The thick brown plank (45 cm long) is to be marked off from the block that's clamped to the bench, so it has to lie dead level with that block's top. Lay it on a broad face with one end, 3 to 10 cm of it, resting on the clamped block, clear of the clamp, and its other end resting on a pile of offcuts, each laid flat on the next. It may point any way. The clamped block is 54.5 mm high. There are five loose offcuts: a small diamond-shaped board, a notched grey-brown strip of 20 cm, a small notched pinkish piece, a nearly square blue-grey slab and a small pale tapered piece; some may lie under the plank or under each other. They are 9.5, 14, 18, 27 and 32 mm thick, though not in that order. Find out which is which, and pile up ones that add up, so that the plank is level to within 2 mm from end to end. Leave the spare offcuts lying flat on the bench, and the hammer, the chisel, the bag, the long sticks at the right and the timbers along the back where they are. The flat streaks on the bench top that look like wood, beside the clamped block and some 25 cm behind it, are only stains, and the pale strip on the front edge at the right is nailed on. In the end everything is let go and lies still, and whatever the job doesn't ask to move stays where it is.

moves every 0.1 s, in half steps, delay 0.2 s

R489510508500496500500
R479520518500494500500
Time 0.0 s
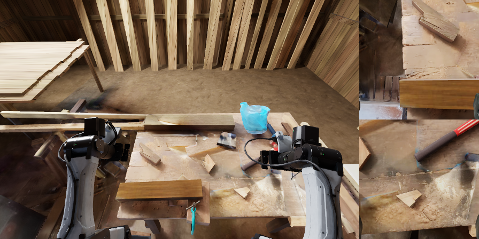C545 R593647334502589546600503492098 L431647346502588548600501495098

R454540539502486499500
R436552552502482499500
R416570561499478498500
R408580570499476498500
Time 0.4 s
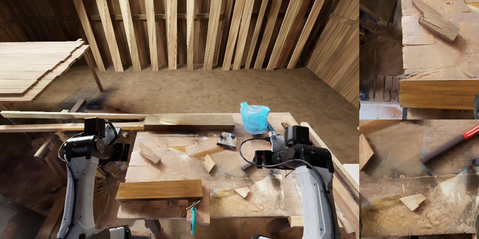C545 R588652338499588547600502498098 L431647346502588548600501495098

R402592576496476498495
R401596575494476499495
R401594575496474498500
R401594575496474498500
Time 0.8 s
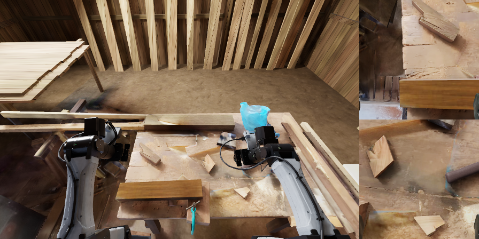C545 R572666351492588547599501515095 L431647346502588548600501495098

R402592572498474497500
R402590569498472497500
R413586561498474497495
R423580557500476497495
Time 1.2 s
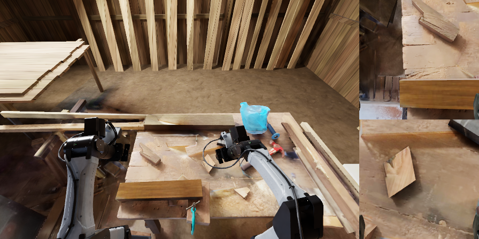C545 R555682364485589544595501530094 L431647346502588548600501495098

R438568548503480498500
R451562538504484499500
R467556526504488499500
R478560514503492500500
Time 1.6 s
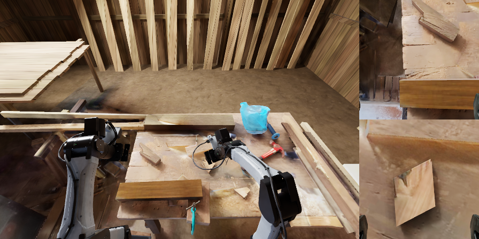C545 R544698372482590540592500540089 L431647346502588548600501495098

R486556501499494498500
R488548497497494500500
R489528498
R489514498
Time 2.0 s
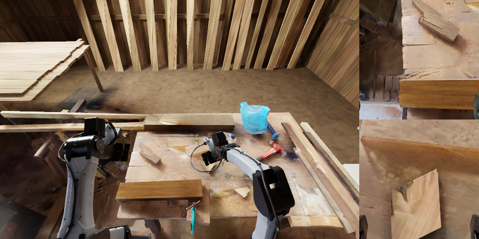C545 R542705375481589542591499542089 L431647346502588548600501495098

R487508499
R488508501
R488508501
R487508499
R487508499
R487508499
R487508499
R487508499
R490508497
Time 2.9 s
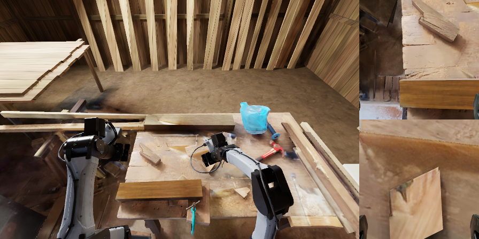C545 R542708375481589541591499542089 L431647346502588548600501495098

R493506498
R497502500
hold
hold
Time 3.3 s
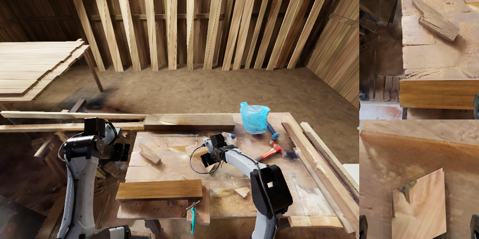C545 R541708375481589541590499544089 L431647346502588548600501495098

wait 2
R497506502
R498512501
R500518500
R499520498
R500520500
R500518500
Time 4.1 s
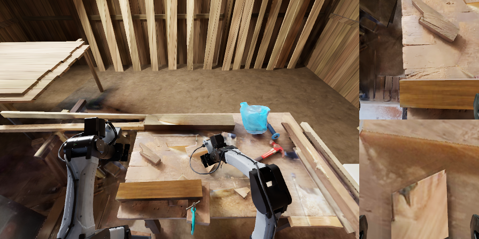C545 R541710375480589541590500544089 L431647346502588548600501495098

R499518498
R500518500
R499518498
R500520497
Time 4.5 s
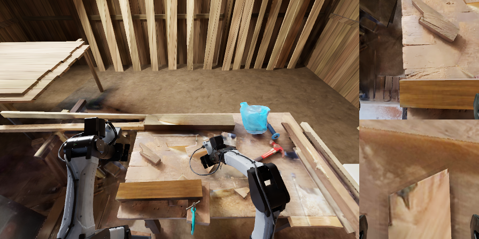C545 R541713376480589541590500544089 L431647346502588548600501495098

R500518497
R502518499
R500518500
R500520500
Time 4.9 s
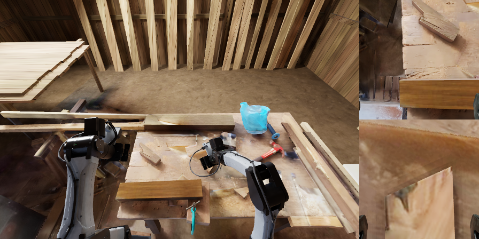C545 R541716375480589541590500544089 L431647346502588548600501495098

R500520497
R500518497
R500512497
R500512500
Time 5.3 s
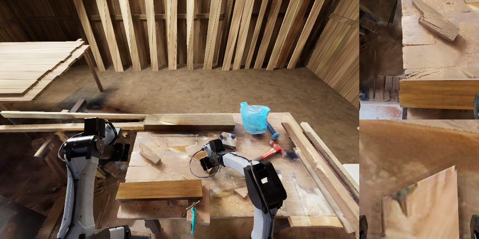C545 R541720376480589541590500544089 L431647346502588548600501495098

R500514500
R500512500
R500508497
hold
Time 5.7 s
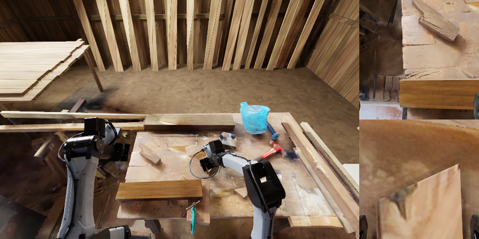C545 R540722376480589541590500544089 L431647346502588548600501495098

hold
hold
R500500500500502500494
R500500500500502500494
R500500500500502500488
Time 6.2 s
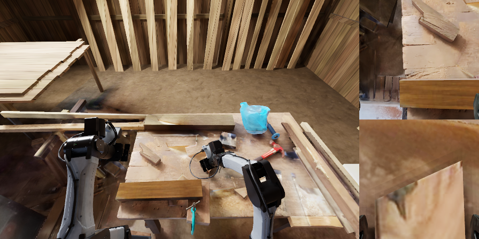C545 R541722375480589541590500544088 L431647346502588548600501495098

R500500500500502500488
R500500500500502500488
R500500500500502500488
R500500500500500500488
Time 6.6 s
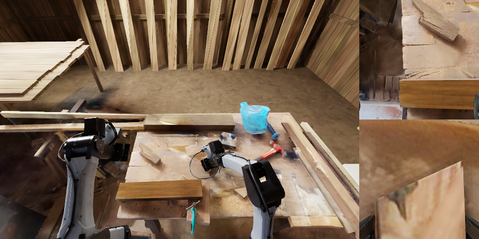C545 R540722375480589541590500544071 L431647346502588548600501495098

R500498500500500500488
R500498500500500500494
R500498500500500500494
R500498500500500500494
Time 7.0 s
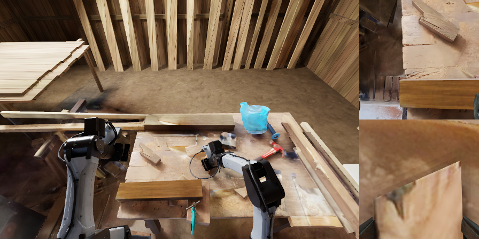C545 R541722375480589541590499544067 L431647346502588548600501495098

R500498500500500500504
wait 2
R502484503
R505466506
R511438515
R516410525
R531394549510506503500
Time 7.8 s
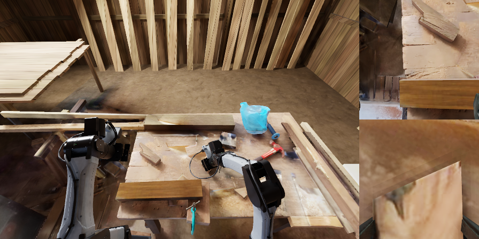C545 R541722374481590539590500544067 L431647346502588548600501495098

R542380578518510504500
R569388608521518505500
R586412618520522503500
R597446620514524502500
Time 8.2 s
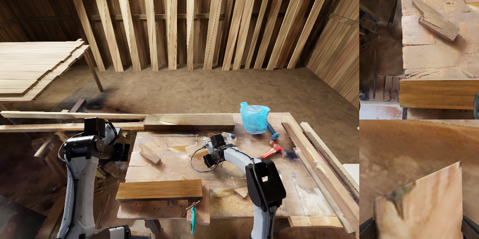C545 R545714378483592535591501542067 L431647346502588548600501495098

R603472610506526501500
R601476604506524501500
R598466607510524500500
R590462600511524502500
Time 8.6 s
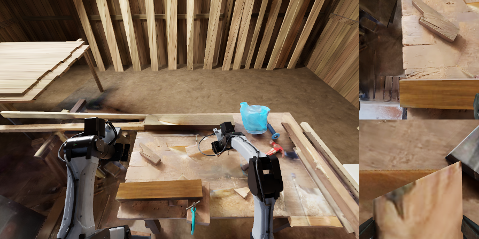C545 R559709395488591539596500529067 L431647346502588548600501495098

R583468590510522500500
R568486569510518500500
R553502553510516500500
R536506533507510500500
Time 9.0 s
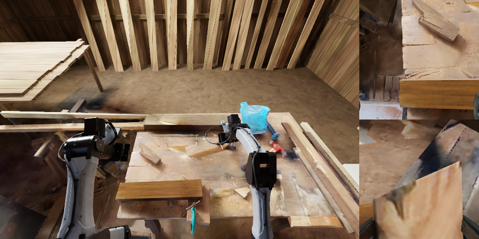C545 R571709409492591541598501519067 L431647346502588548600501495098

R527500527509508499500
R524482527512506499500
R524472522512506499500
R523472518510506497500
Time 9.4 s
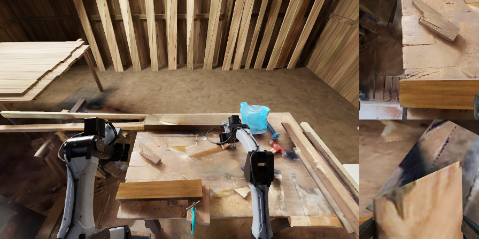C545 R574714411492591540599501516067 L431647346502588548600501495098

R524472519510506497500
R525474517509506499500
R523474515509506499500
R523474515509506499500
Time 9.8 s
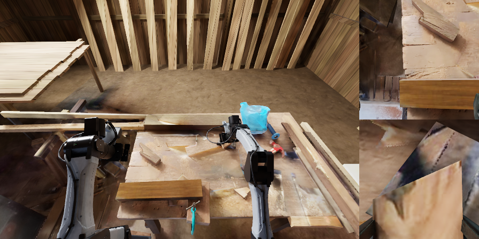C545 R574714412492591541599501516067 L431647346502588548600501495098

R523474515509506499500
R522474513507506500500
R522474513507506500500
R522476513507506500500
R519474513507506500500
R517474513507504500500
R517476513507504500500
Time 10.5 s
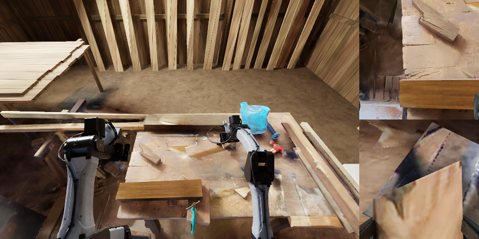C545 R575714412493591542599501516067 L431647346502588548600501495098

R517476513508504497500
R517474513508504497500
R517476513507504500500
R517476513507504500500
R515476514507504500500
R517476513507504500500
R517476513507504500500
R517476513507504500500
R517476513506504498500
R517476513506504498500
R514476512507504500500
R510478510506504498500
R510480510506502498500
R510480510506502498500
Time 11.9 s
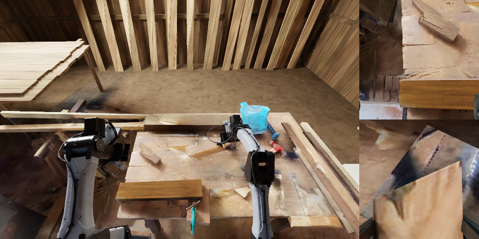C545 R575714413493590542599501515067 L431647346502588548600501495098

R512482513506502498500
R517484517506502498500
R517484517506502498500
R520488520
R520494520
R516496515
R513502508
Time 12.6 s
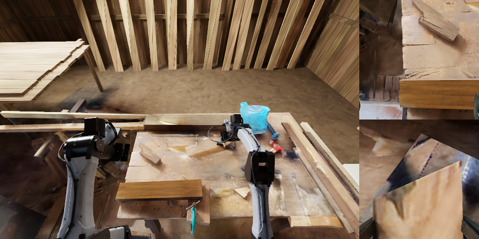C545 R576713414493590544599500514067 L431647346502588548600501495098

R511504505
R509508506
R511514505
R510520500
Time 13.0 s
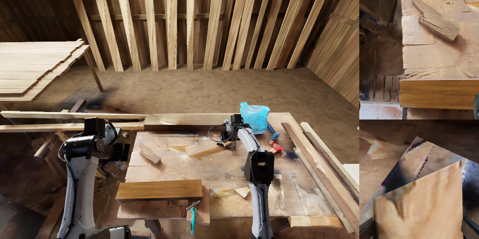C545 R577713416494589544599500513067 L431647346502588548600501495098

R510530497
R509532496
R509532496
R509532496
